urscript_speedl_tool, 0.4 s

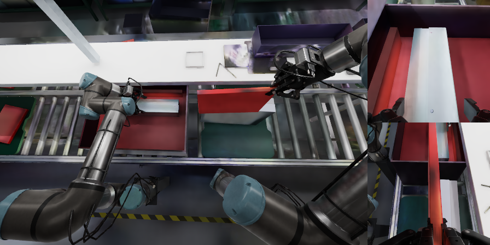R 286 486 265, -42 91 3, 3 -2 100, 13. L -266 771 347, 57 82 -2, -4 0 -100, 88. Camera 1039, -5 95 29, 100 5 0

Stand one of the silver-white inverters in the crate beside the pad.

speedl(in_tool([0.000, 0.000, 0.000, 0.00, 0.00, 0.00]), a=5) # right
rq_move(255) # right
speedl(in_tool([0.018, 0.029, -0.050, 0.00, 0.00, 0.00]), a=5) # left
rq_move(0) # left
